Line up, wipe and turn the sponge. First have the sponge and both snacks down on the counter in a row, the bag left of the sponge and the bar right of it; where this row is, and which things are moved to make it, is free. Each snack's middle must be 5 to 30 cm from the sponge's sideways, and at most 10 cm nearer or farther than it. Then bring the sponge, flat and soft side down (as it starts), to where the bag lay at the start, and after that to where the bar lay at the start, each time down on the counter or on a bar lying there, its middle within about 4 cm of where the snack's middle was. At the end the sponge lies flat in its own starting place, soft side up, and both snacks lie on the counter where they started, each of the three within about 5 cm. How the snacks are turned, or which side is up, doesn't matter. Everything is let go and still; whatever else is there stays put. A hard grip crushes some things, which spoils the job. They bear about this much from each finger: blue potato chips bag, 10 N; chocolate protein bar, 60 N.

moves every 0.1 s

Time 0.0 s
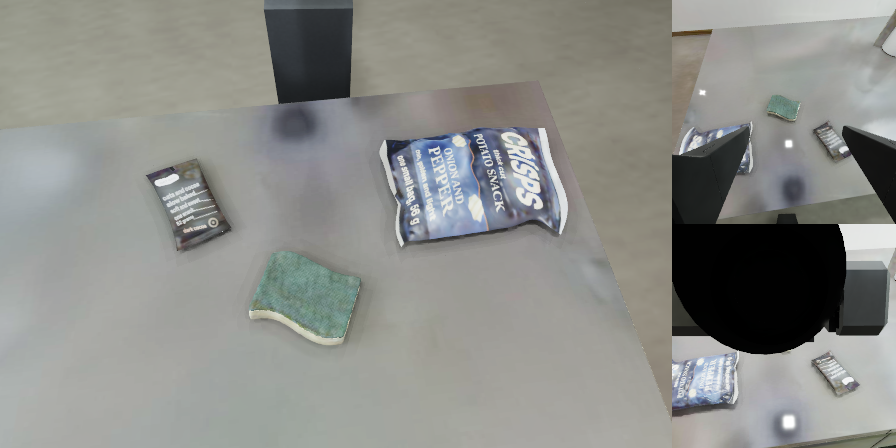C563 R490568341499565424400500501087

R500509492502502500500
R501517483504503500500
R502530471506505499500
R502537463507507499500
R501542459508508499500
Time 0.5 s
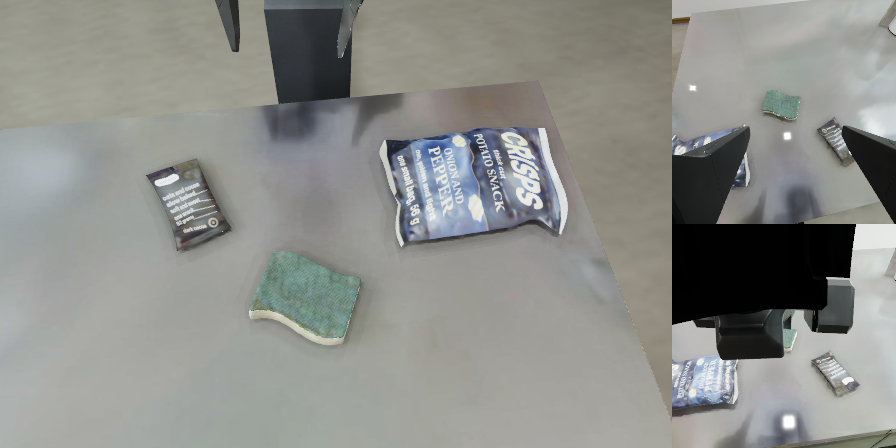C563 R490579331495571430400500507086

R502543458509508498500
R502542458509508498500
R502542458508508498500
R502542458508508498500
R502542458508509497500
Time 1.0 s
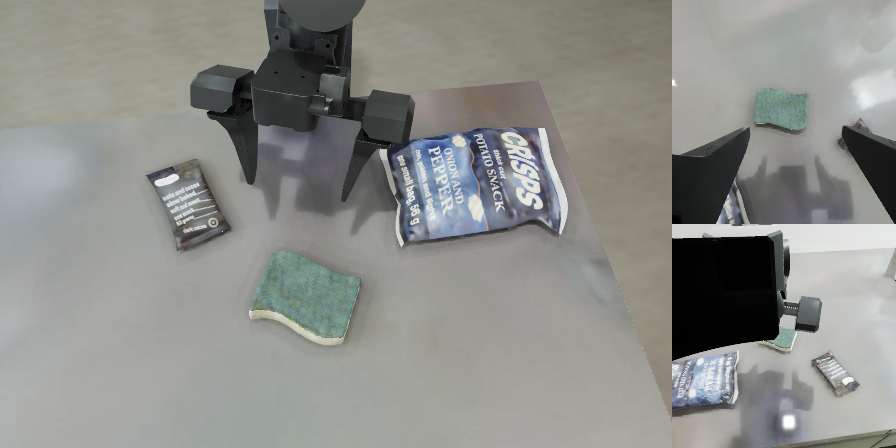C563 R492603308487582444403500522086

R502541459508508497500
R502540460508508497500
R501530469506506498500
R501521478504504499500
R501509489
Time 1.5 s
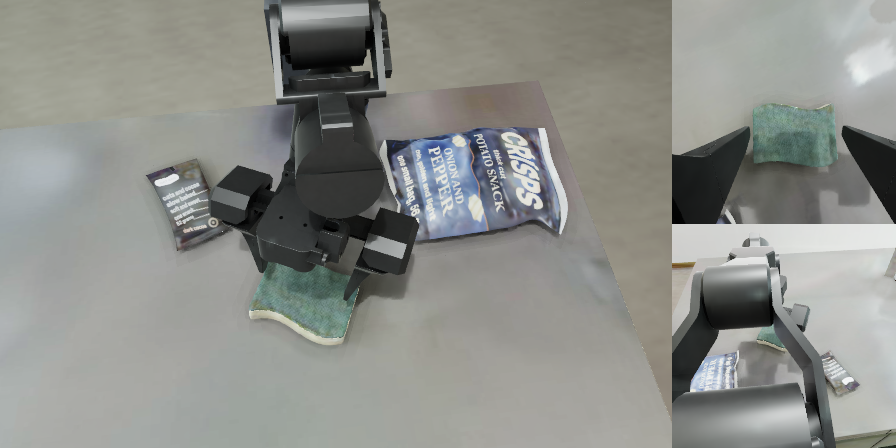C563 R493620293485588455405500532086

R501502496
hold
hold
hold
R495502487499500500495
R490504475498500500495
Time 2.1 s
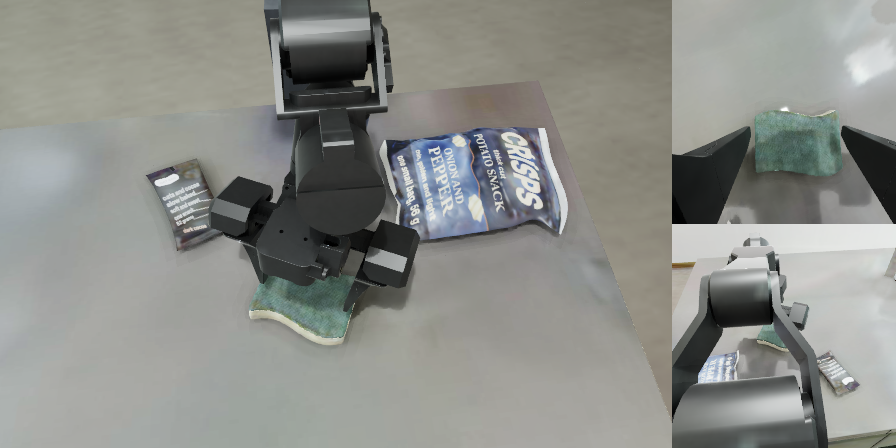C563 R492620289485588454406500533081

R484508465497501501492
R483513462498501501492
R490521474500500500492
R496526489501500500496
R505523510507500498495
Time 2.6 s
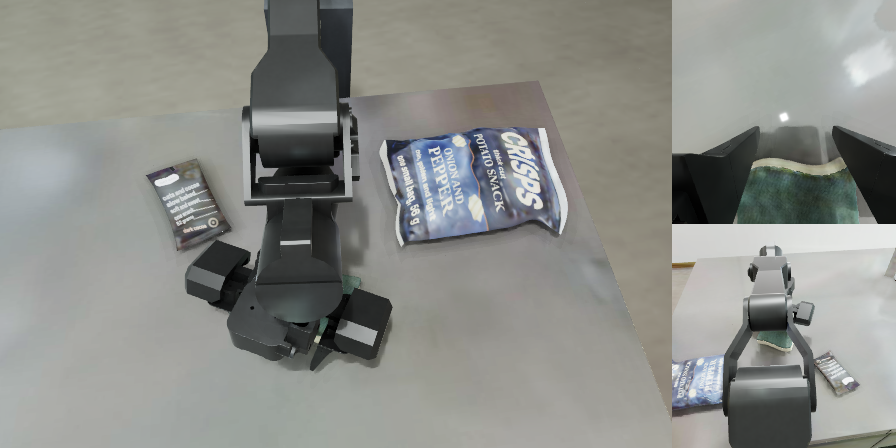C563 R487630278483587454406500534064

R509514523511500496500
R513506530513499495500
R514503531513499495500
R516502526512490496500
R518501520510480498500
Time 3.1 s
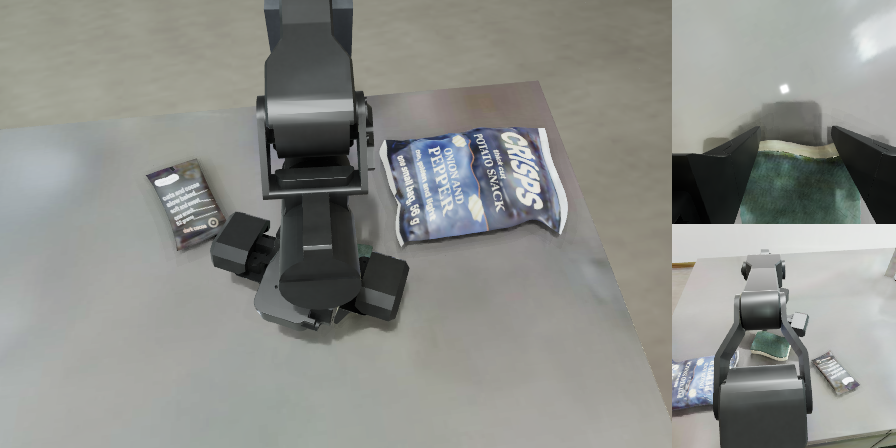C563 R494632291493596473403500526066

R517500516508469500500
R517501517508464501500
R515501518505462502500
R513501520503462501500
R511501521501462501500
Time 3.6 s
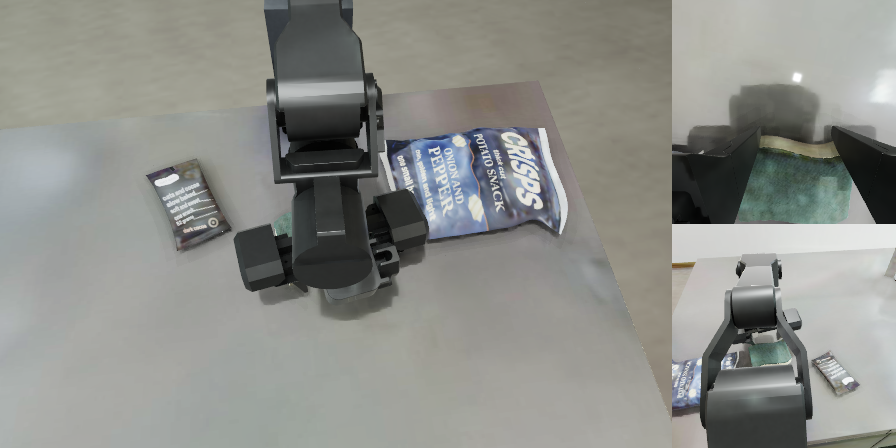C563 R501632301506598482406499465066

R508501522500462502500
R505501523500462502500
R501502523500462502500
R498501523501462501500
R496501523501461501500
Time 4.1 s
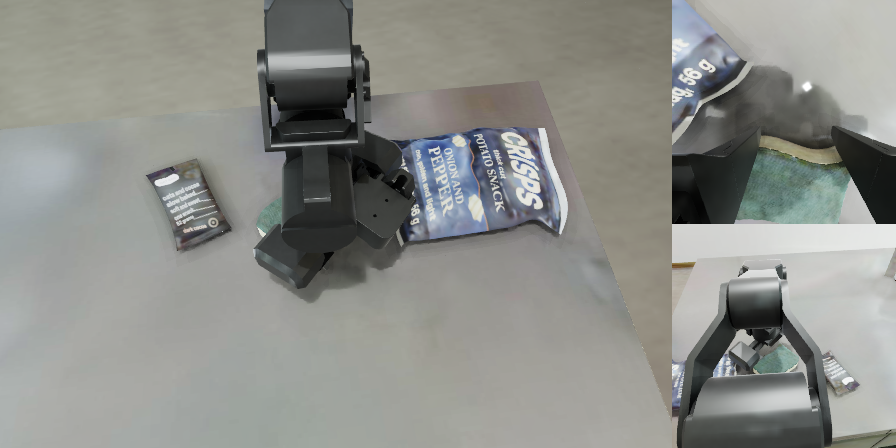C563 R502632312514598489448498414066

R492500522500462501500
R490501521500464501500
R491501516500472501500
R493501512500479501500
R496500506500490501500
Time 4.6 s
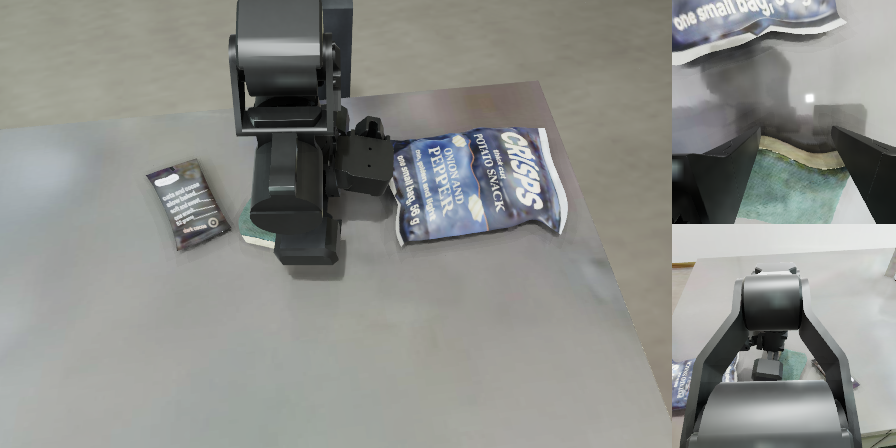C563 R498632320517599497495498400066

R499500502500496500500
hold
hold
hold
R503487497500500499500
R505473494500500497500
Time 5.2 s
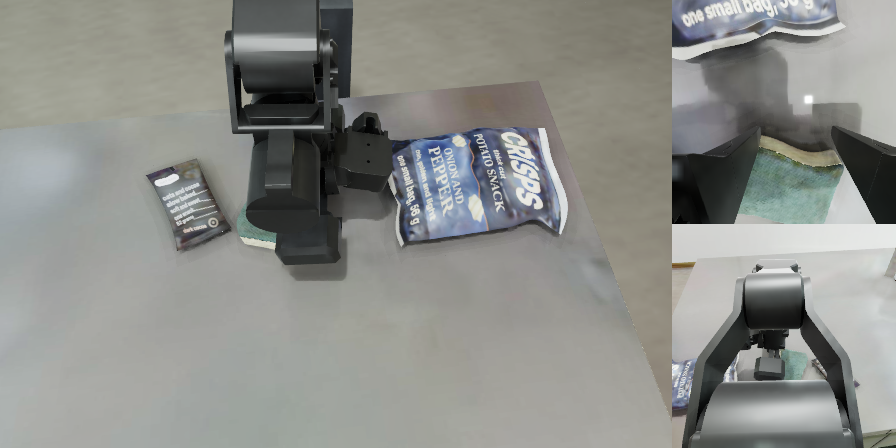C563 R498629319518598497497498400066

R516462501500510496500
R525461510500519496500
R535476523500530497500
R539490534500537499500
R540500540502541499500
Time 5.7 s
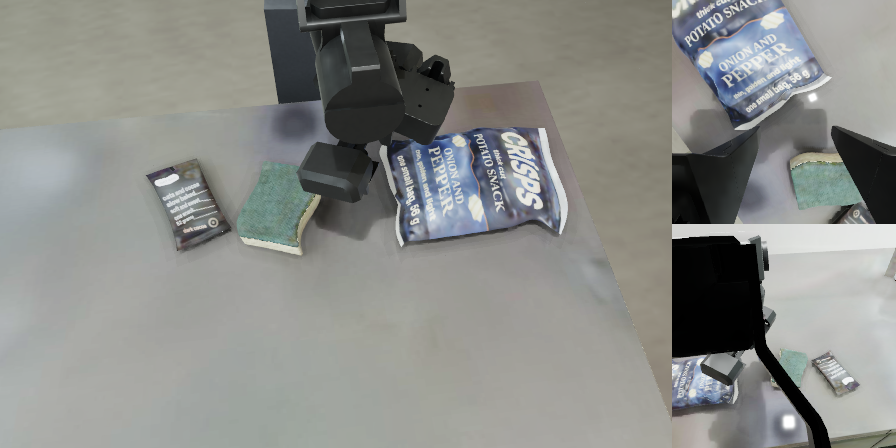C563 R513617329518598489454499411066

R540500539502541499500
R539501539502541499509
R539504540502540499509
R538506539502540500512
R536507538502539500506
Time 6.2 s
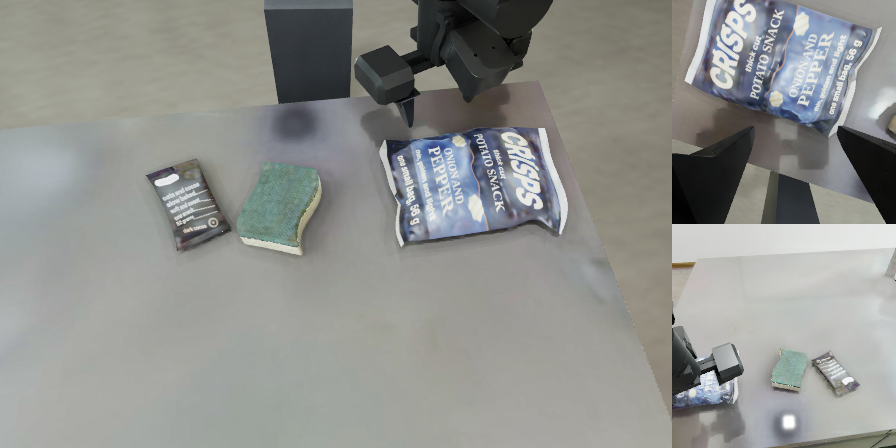C563 R533618349507598482408500461080

R528505529502530499508
R520504521501521499500
R509502509501510500500
R503501504500503500500
hold
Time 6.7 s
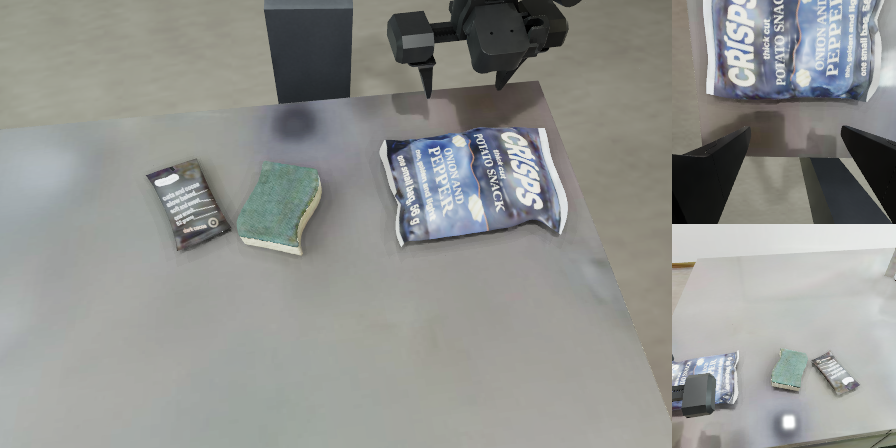C563 R539619356503598482401500486084

hold
hold
hold
R499513499
R498526499498500500500
R499533500499500501500
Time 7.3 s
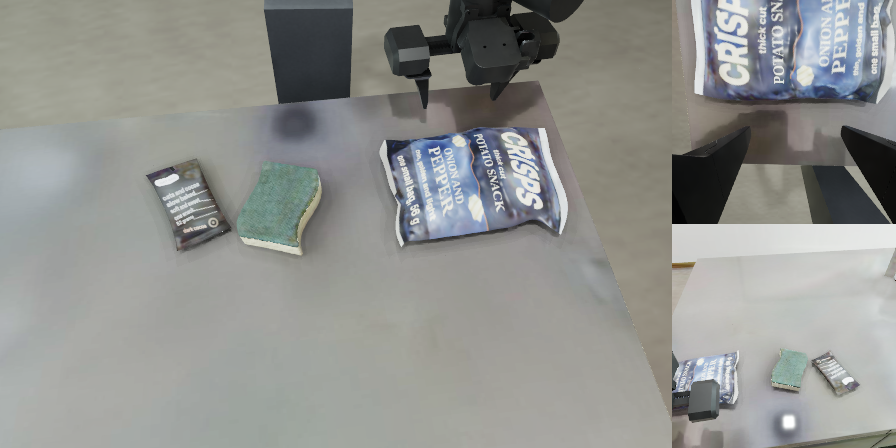C563 R539625356503598480401500486084

R500531499501500501500
R501520485
R502509471
R501501463
R498499463
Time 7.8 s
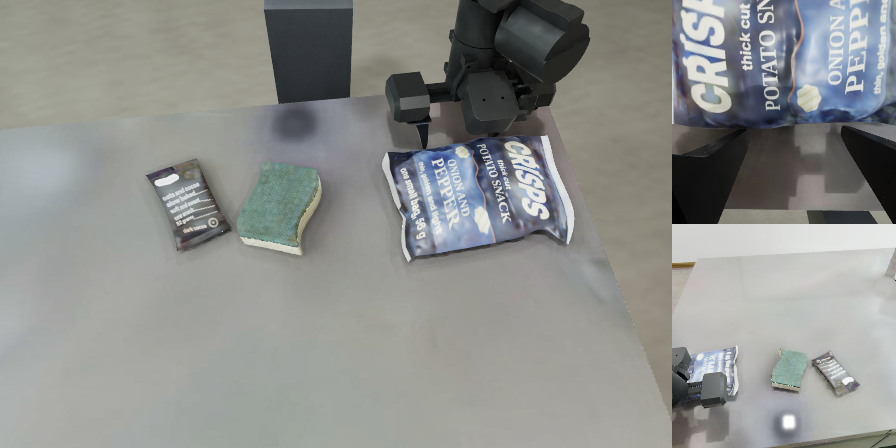C563 R539632345502598481401499486084

R497498464
R497498463
R497499463
R497499463
R497499463
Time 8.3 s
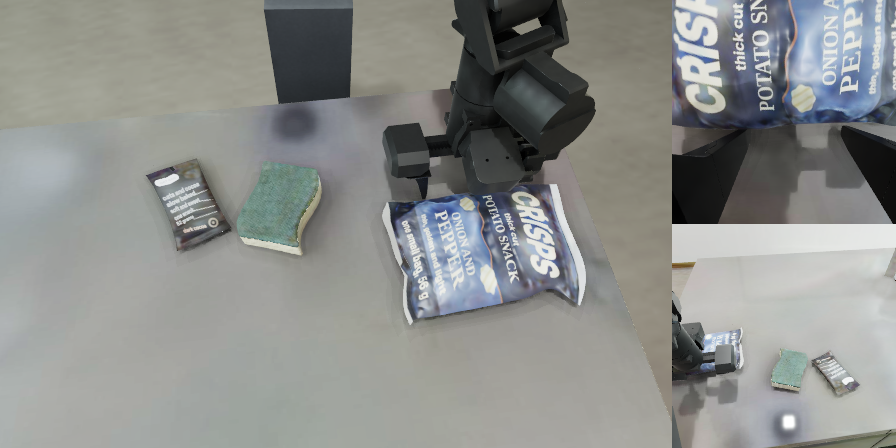C563 R538632326502598482401499486084

R497498463
R497499467
R497499470499500500500
R499500483
R500499494
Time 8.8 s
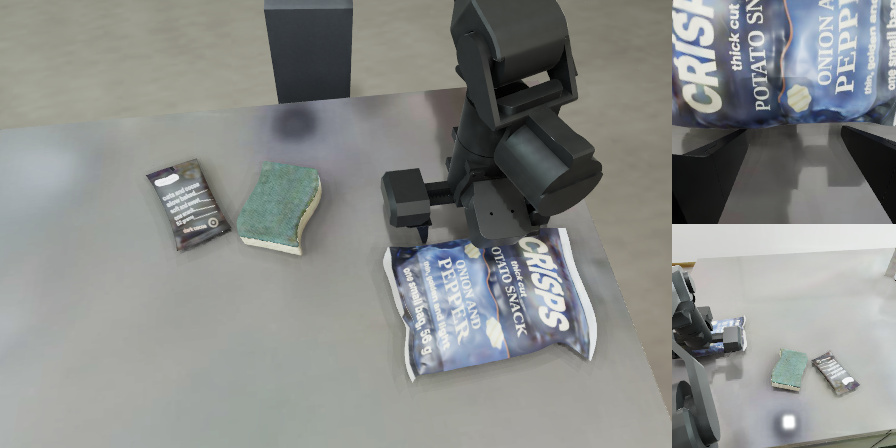C563 R537632313502598481401499486084

hold
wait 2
R501487504498500499500
R500474510
R486463516493503499500
R474460521489507499500
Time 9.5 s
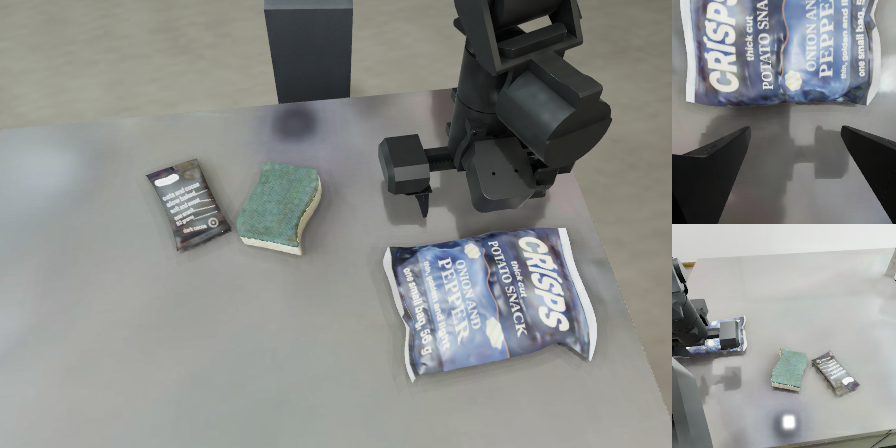C563 R534621318503597475401500487084

R454475523485512499500
R441489522483514499500
R435502522483515501500
R435504522483516502500
R438507522484515502500
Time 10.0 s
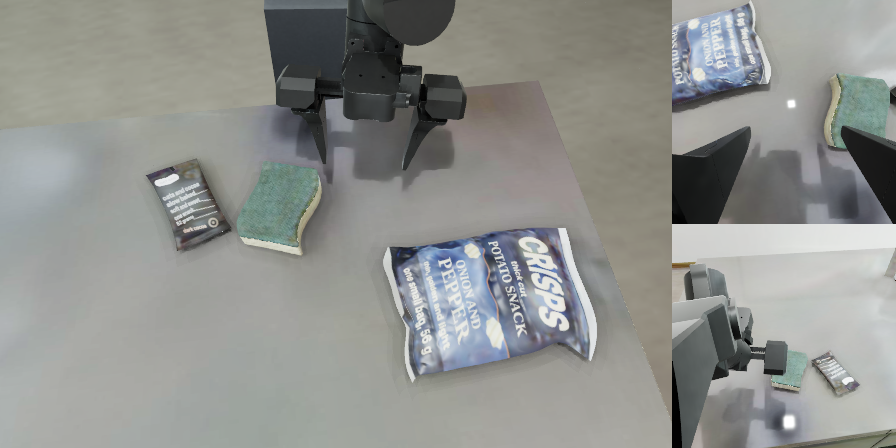C563 R505617329494586449401500512084

R438509522484515502500
R451508517488511503500
R464507512491508503500
R483503506495504501500
R494501503
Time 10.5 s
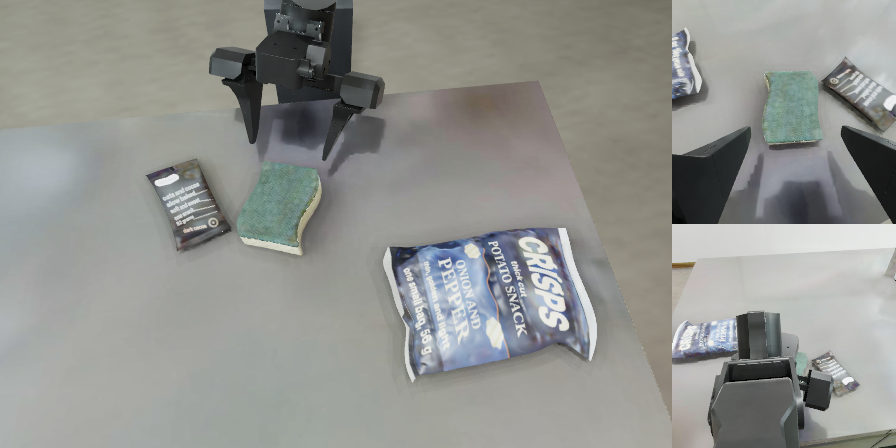C563 R487620335483576437404500527084

hold
hold
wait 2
R499508496
R498516492
R497521490
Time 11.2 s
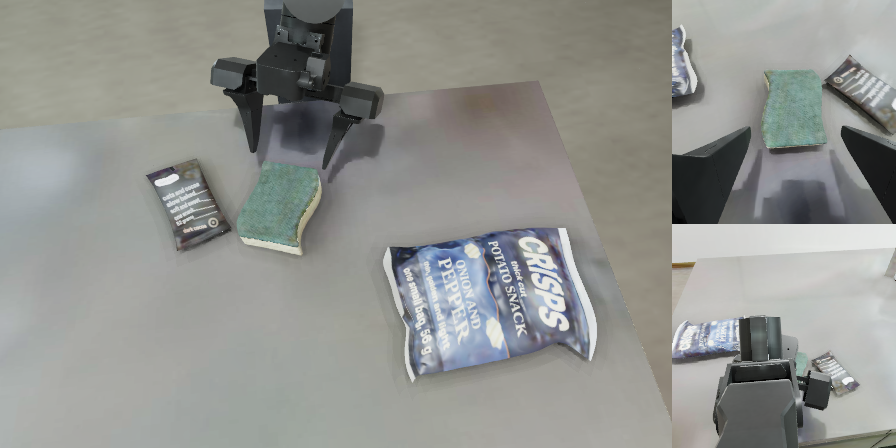C563 R486624333483575437404500527084

R498521491
R498519492
R499517494
R499510497500500500495
R499503499500501500495
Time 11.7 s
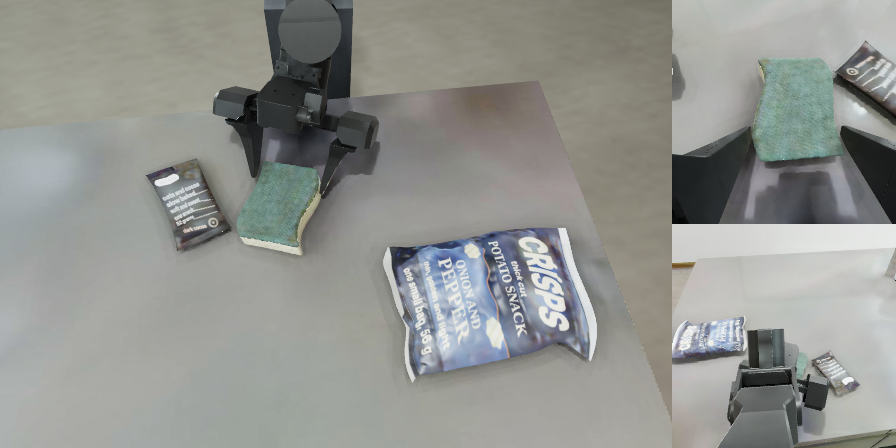C563 R486631330483576437404500527080

R500500500500500500492
R500499499500500500492
R500500499500500500492
R500500499500500500492
R500500500500500500495
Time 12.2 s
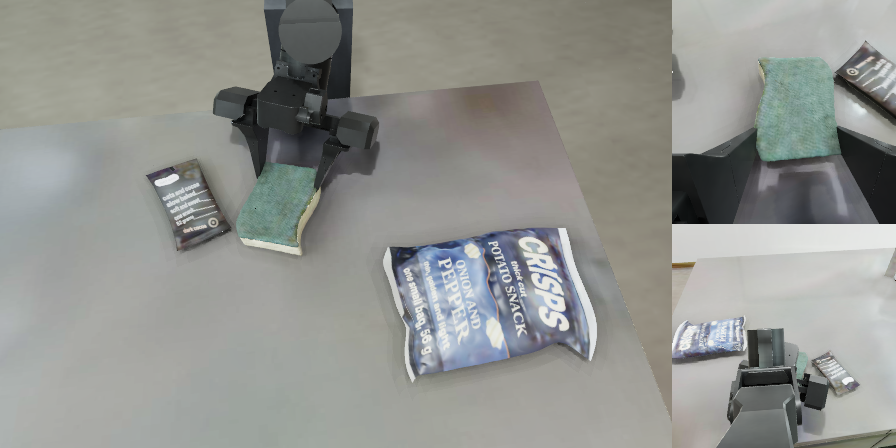C563 R486631330482576437404500527067

R500500500500500500492
R500500500500500500495
R500500500500500500495
R500500500500500500506
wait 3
R510492501500497500500
R521485502500494500500
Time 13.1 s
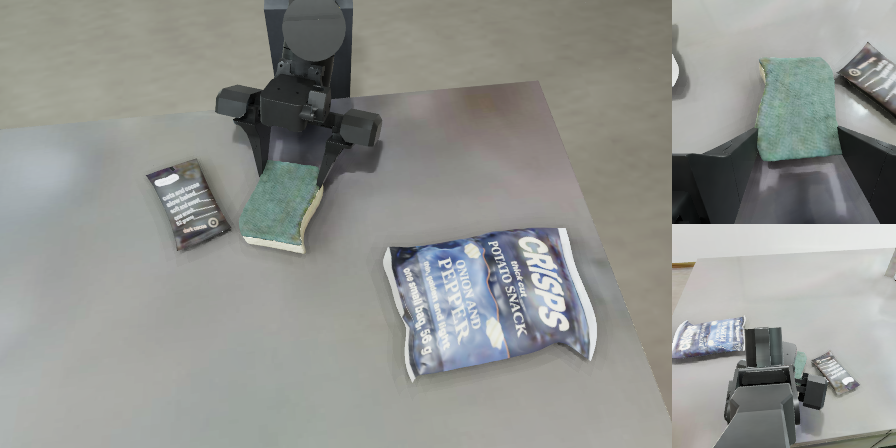C563 R488630330484576437403500525066

R540483505500488500500
R553484506500485500500
R562492507500483500500
R564498507500482500500
R559503507500483500500
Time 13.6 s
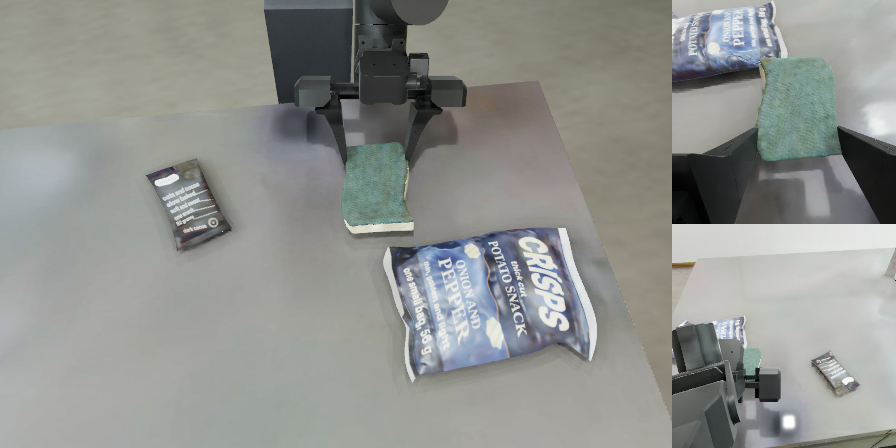C563 R516625334502576435400500498066

R555506507500484500500
R543511505499488500500
R533515504499490500500
R526516503500493500500
R524515504501495500500
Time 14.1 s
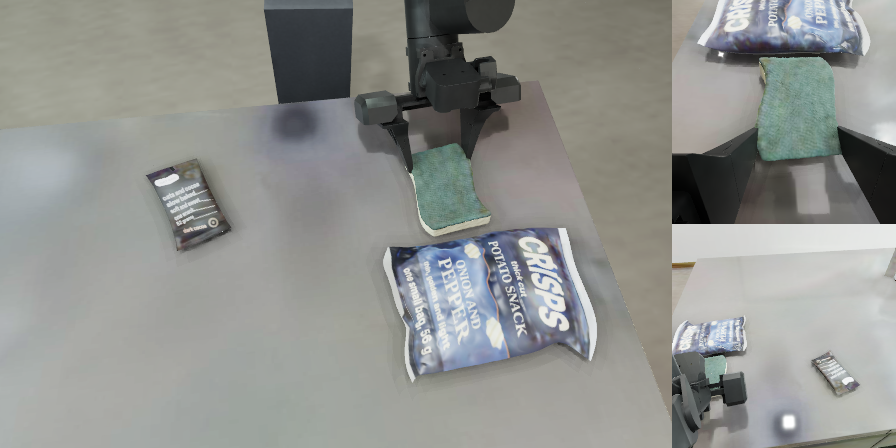C563 R534631336513575436402500480066

R523507504
R523502505
R521501506
R520501505
R512501503
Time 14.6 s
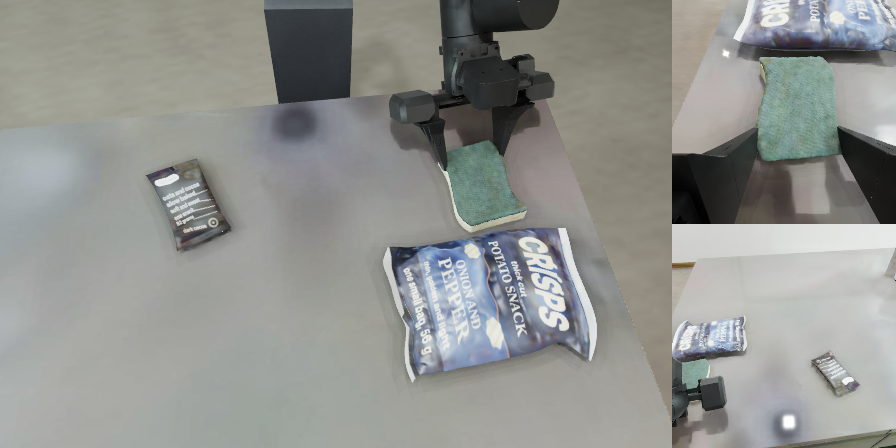C563 R544632338514575436402500478066

R504501502
hold
hold
hold
R490501498
R479501496
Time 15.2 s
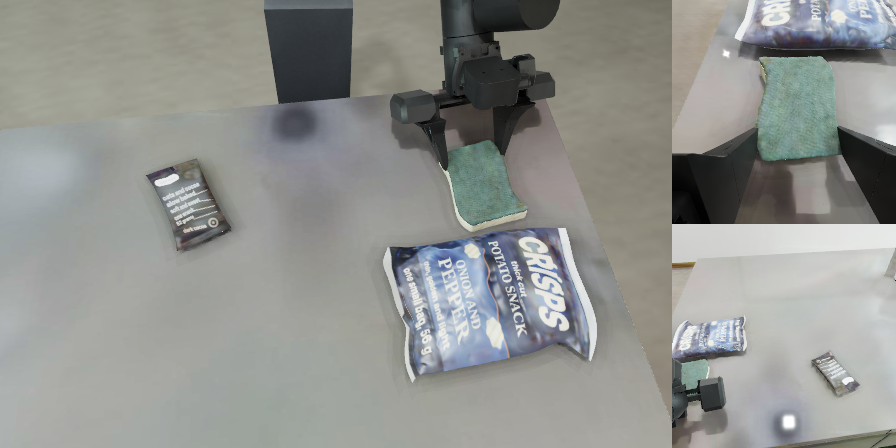C563 R543632338515575436402501478066

R472498495
R470495495
R463479497500504501500
R457465499500508501500
R444471498500511500500
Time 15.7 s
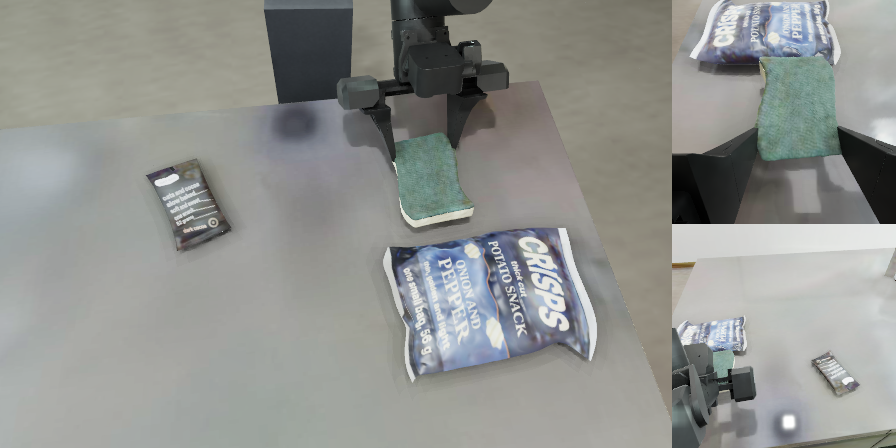C563 R524623336509576435401500486066

R434484497499513500500
R429495498500514500500
R430497498500514500500
R429497497500514500500
R429497498500514500500
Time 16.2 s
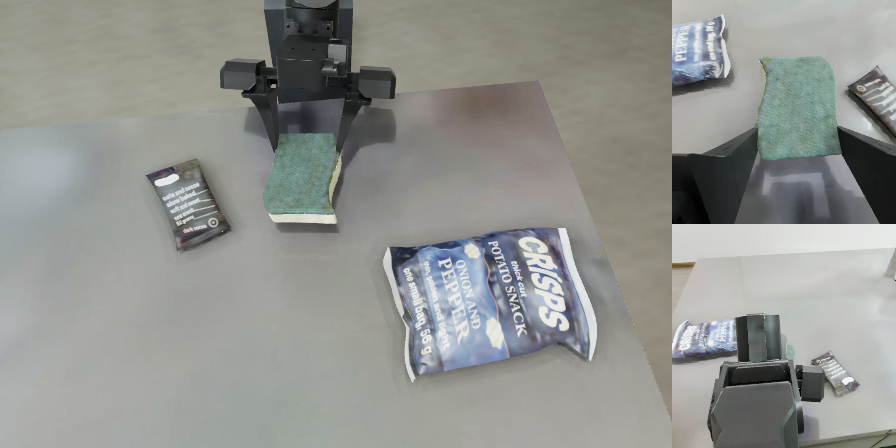C563 R489620334493576435401500511066

R430498497499513501500
R432499498500513501500
R446509498500511500500
R458516498500508500500
R474521499500505500500
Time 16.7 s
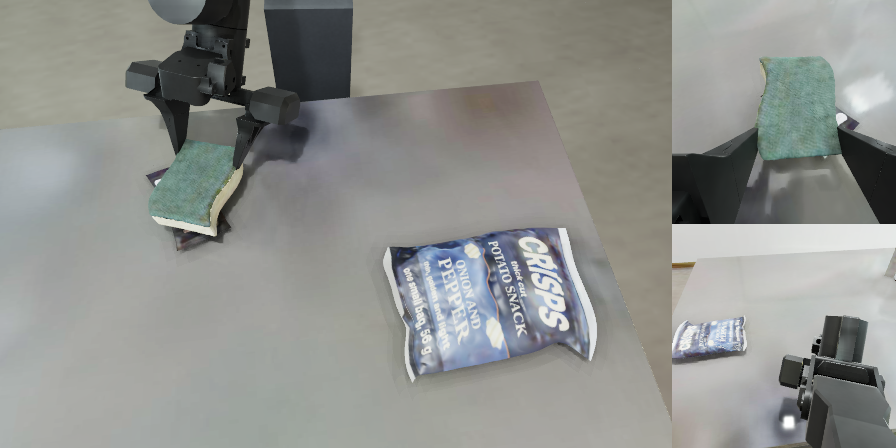C563 R461624333480576438404499529066

R483519499500503500500
R494512499
R498503500
hold
hold
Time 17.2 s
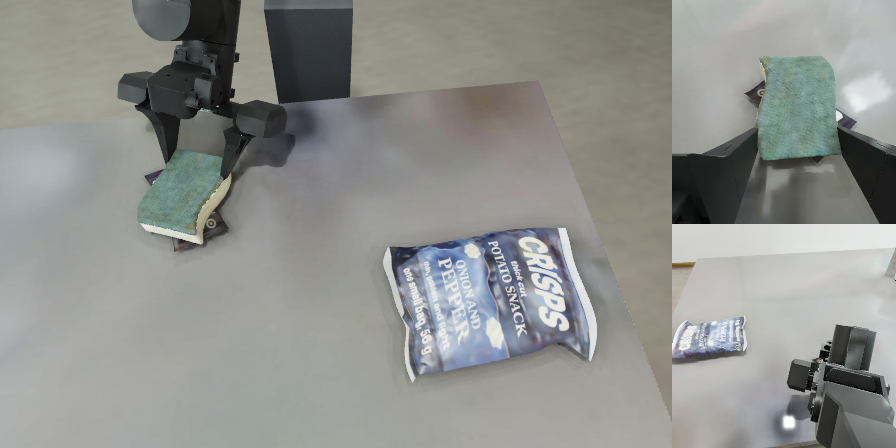C563 R458628332480575438405499531066

hold
R503487496496505497509
R505474493491509493500
R510456484484517485500
R513446479480522480500
R520458470478528469500
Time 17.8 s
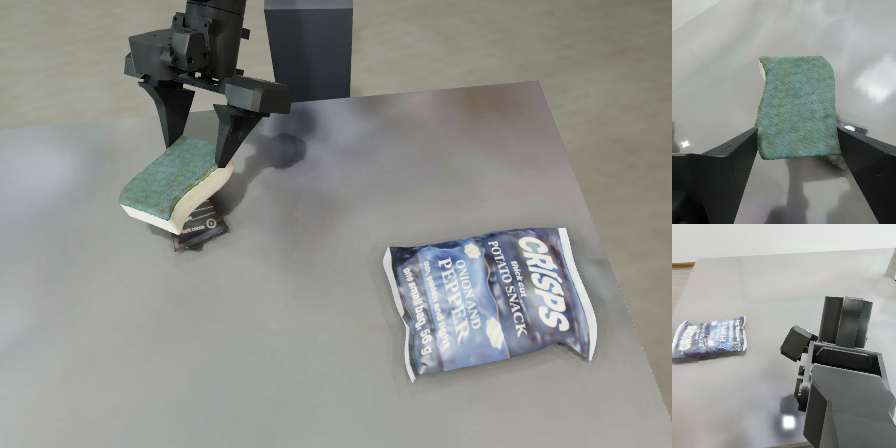C563 R463611326478566428419529551067

R523476465477530460500
R525487462478530454500
R524489461479529452500
R524490461480527451500
R524492462481525449500
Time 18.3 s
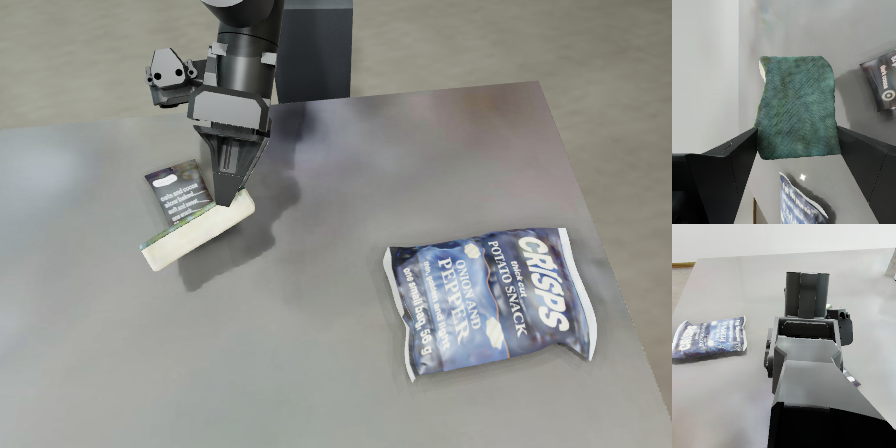C563 R475606307485553417498584554067

R524495463482523447500
R525497463483521446500
R524500464485519446500
R523502465487518445500
R521504467489515447500
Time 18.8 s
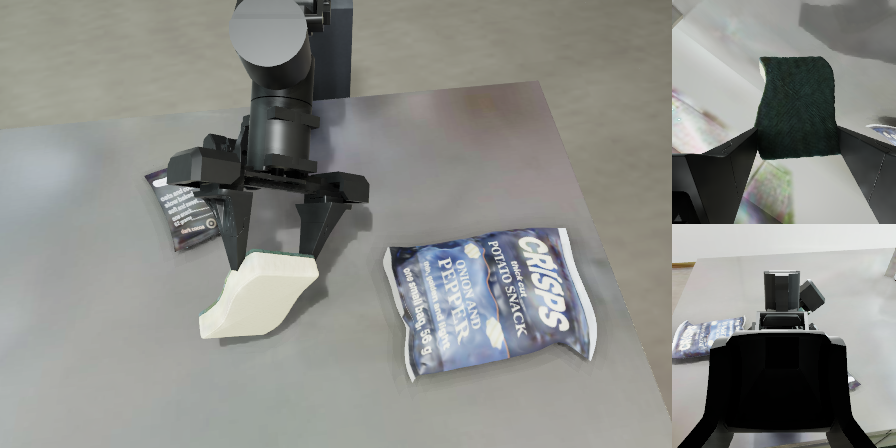C563 R487607290496540408583552519067

R520503469490512450500
R515507477493508462500
R512511483495506471500
R506517493498503485500
R503519500499501495500
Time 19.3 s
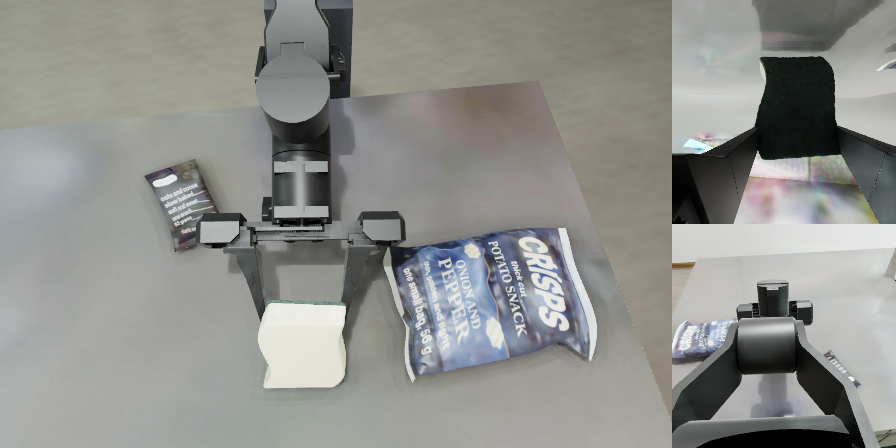C563 R493613281502533405600505504067

R500517512501500500500
R499511519502500500500
R499509522506500500500
R500510521509500500500
R500513520512500500500
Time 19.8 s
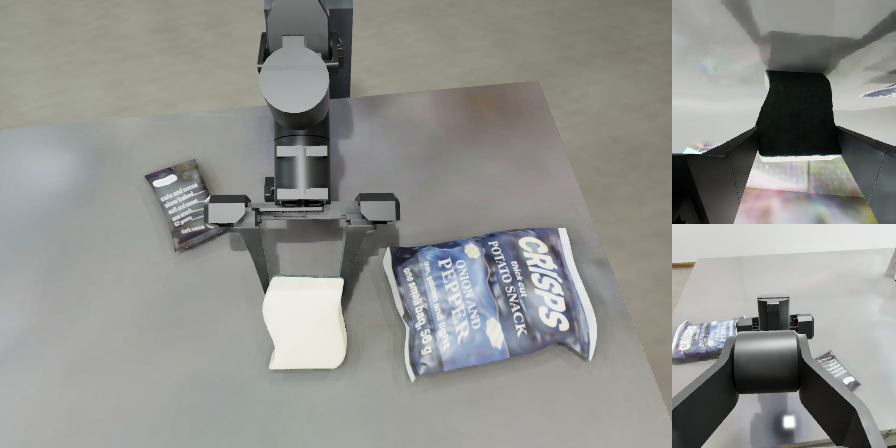C563 R492618290502541409600505505067

R500515520514500500500
R500517519516500501500
R500519518518500501500
R500519515519500500500
R500518513519500500500
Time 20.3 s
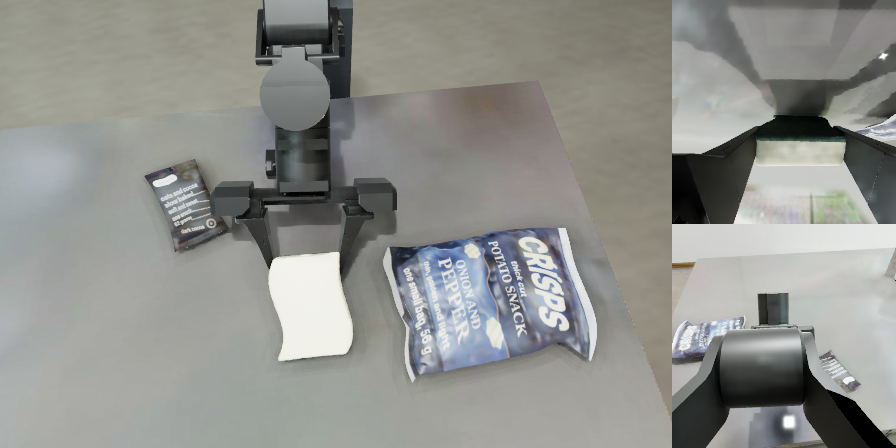C563 R492627299502566425600504506067

R500516509517500500500
R500515507515500500500
R501509504509500500519
R500502501503500500519
R500500499500500500510
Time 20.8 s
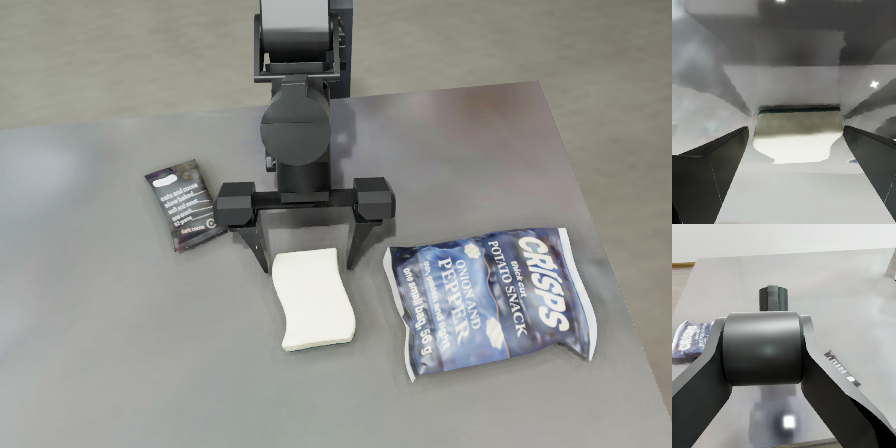C563 R492632302501578437600504507087

hold
hold
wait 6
R500489507505500500500
R500477513510500500500
R503464518513494504500
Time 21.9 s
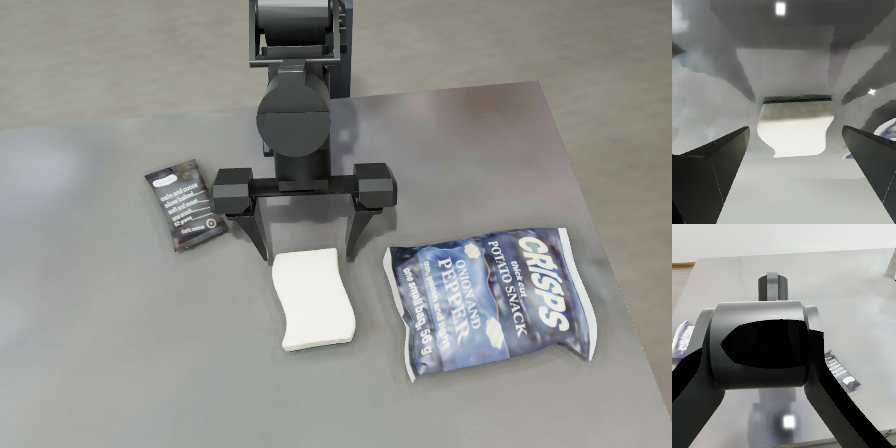C563 R492626305501583444600504508086

R507457518514489507500
R518466503506474516500
R526478488496462522500
R531487479491454527500
R532485478491453529500
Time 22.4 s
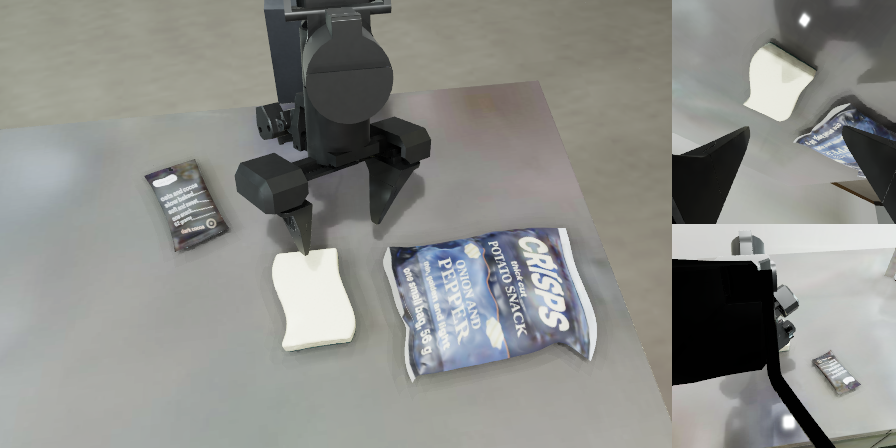C563 R503613302503584446574534558086

R533484478490454531500
R533485478490454532500
R533489477489455534500
R532493477489455535500
R532500478488457536500
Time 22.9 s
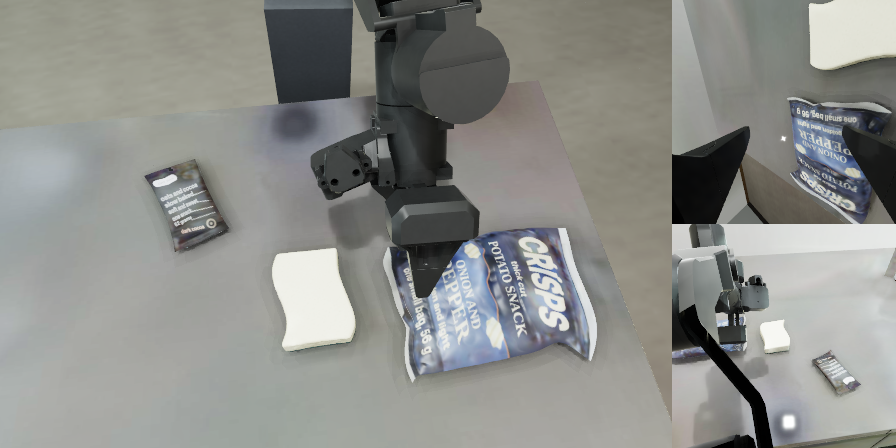C563 R520607291507575435485565574086

R533504478488458536500
R532510477488460538500
R533512477487461539500
R532513477486462540500
R533512478486464540500
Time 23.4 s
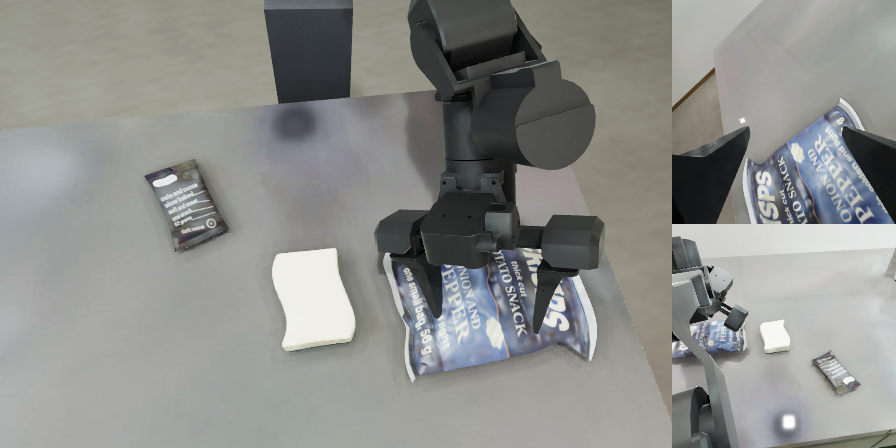C563 R537613280511565425411539521086

R528511481488470535500
R523509484489475530500
R516506488492483521500
R512505492495488516500
R506502496498494507500
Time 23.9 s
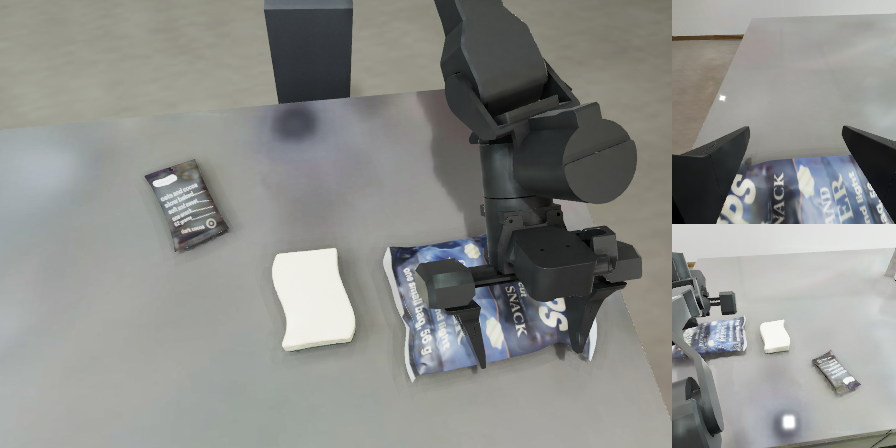C563 R546617274513559420401501484086

R502500499499498502500
hold
hold
hold
hold
R505503487498497500500
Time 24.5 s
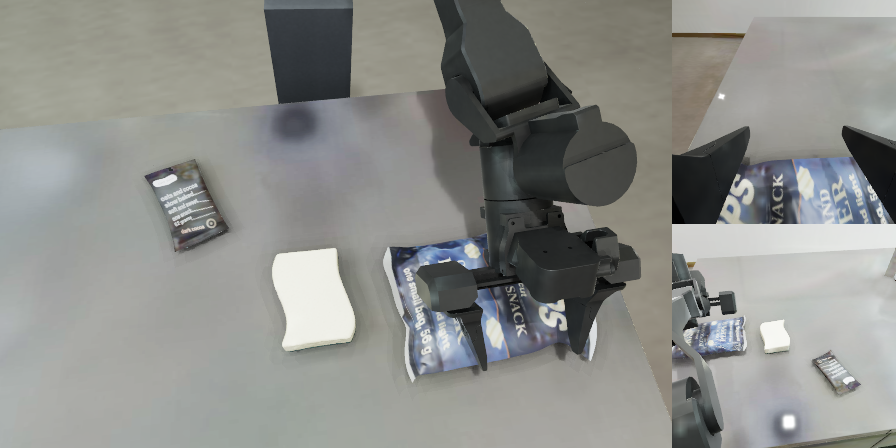C563 R546618274513559420401500483086

R509507474497495500500
R511514470497494500500
R509521472498495500500
R505526487502497501500
R501527501506499502500
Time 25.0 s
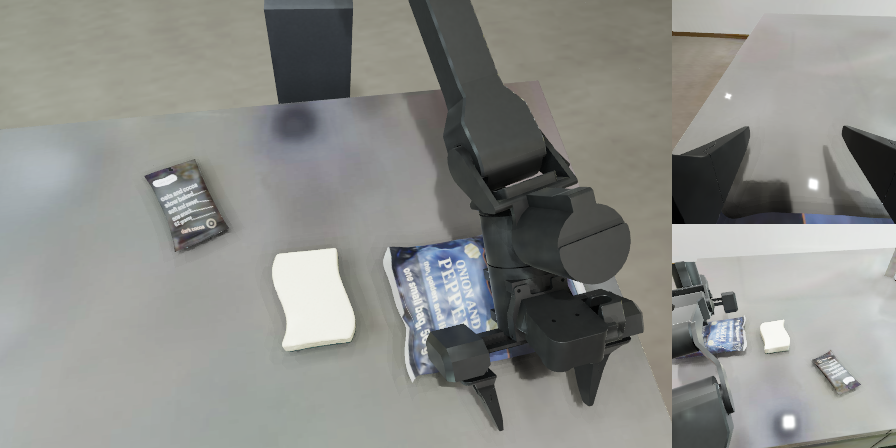C563 R550627263520558421403500476086

R495519519513501503500
R492509530518504504500
R490504536520505504500
R490502536519506503500
R491502537518507502500
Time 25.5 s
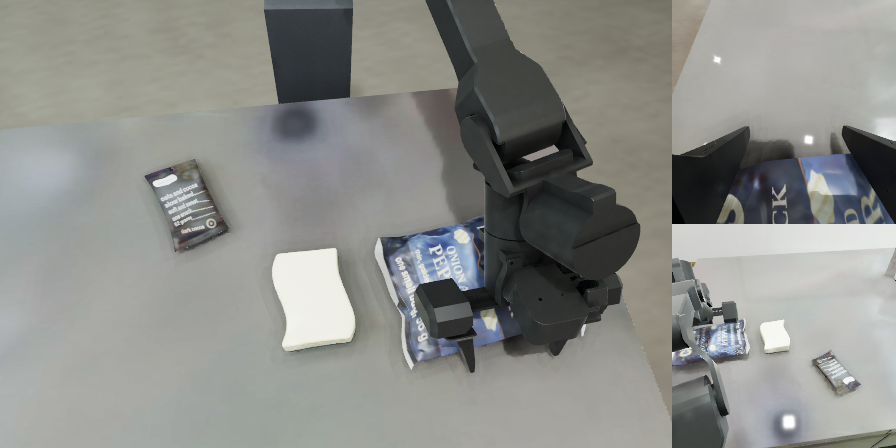C563 R546632279511580441402500482086

R492502537517507502500
R494503537517507502500
R494503538517507502500
R495502538516508501500
R496502537515508500500
